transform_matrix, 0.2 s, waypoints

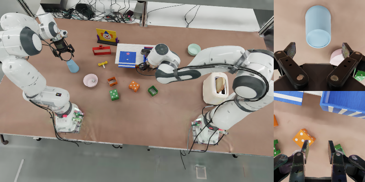R 308 -40 214, 20 18 -96, 24 -96 -13, 34. L 408 595 143, -30 -16 -94, 43 -90 2, 85. Camera -292 -4 1190, 40 2 -92, 8 -100 2
right matrix: 0.950 0.238 0.202 0.308 0.202 -0.962 0.183 -0.040 0.238 -0.133 -0.962 0.214; gripper: 0.034
left matrix: 0.851 0.434 -0.296 0.408 0.402 -0.901 -0.162 0.595 -0.337 0.019 -0.941 0.143; gripper: 0.085

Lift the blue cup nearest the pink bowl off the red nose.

right matrix: 0.860 0.475 0.183 0.274 0.431 -0.871 0.238 -0.043 0.272 -0.126 -0.954 0.210
left matrix: 0.835 0.456 -0.309 0.414 0.427 -0.890 -0.160 0.598 -0.348 0.002 -0.937 0.133
